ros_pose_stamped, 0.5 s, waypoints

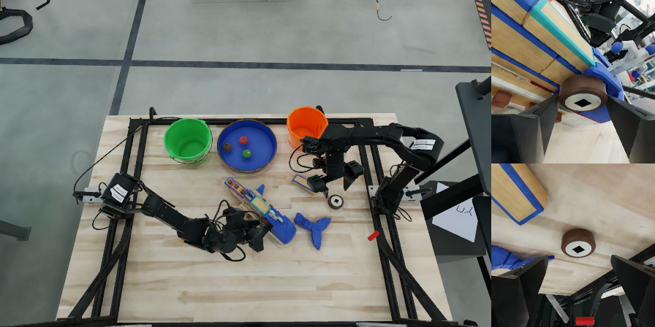R 44 -297 57, -47 -18 -87, 36 -93 0, 71. L -75 -36 81, 37 -86 -36, -50 -51 70, 51. Camera -297 9 1021, 43 1 -90, -1 -100 -2
right_pose: {position: {x: 0.0444, y: -0.2968, z: 0.0574}, orientation: {x: 0.950, y: 0.176, z: -0.255, w: 0.047}}
right_gripper: {position: 0.0714}
left_pose: {position: {x: -0.0750, y: -0.0357, z: 0.0812}, orientation: {x: 0.815, y: -0.130, z: 0.302, w: 0.478}}
left_gripper: {position: 0.0511}

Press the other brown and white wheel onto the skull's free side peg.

right_pose: {position: {x: 0.0268, y: -0.3053, z: 0.0236}, orientation: {x: 0.956, y: 0.134, z: -0.258, w: 0.038}}
right_gripper: {position: 0.0716}
left_gripper: {position: 0.0355}
